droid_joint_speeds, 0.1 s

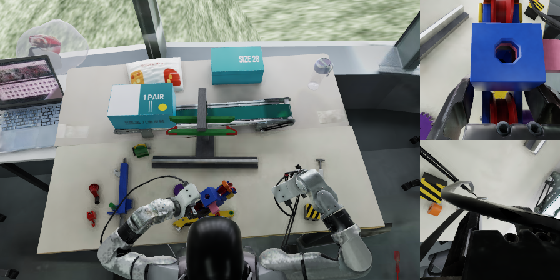R joints -57 -107 37 -20 10 -2 72, 262 -255 177, 35 -7 -93, 85 44 28, 32. L joints -31 63 -13 -40 -76 58 -13, 217 27 109, 25 -79 -56, -89 -42 19, 50. Camera -30 8 1063, 45 0 -90, -3 -100 -2

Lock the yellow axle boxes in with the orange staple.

[0.07, -0.08, 0.04, 0.03, 0.31, 0.64, -0.02, 0.37, -0.15, -0.20, -0.11, -0.10, -0.37, 0.17, 0.73, 0.91]
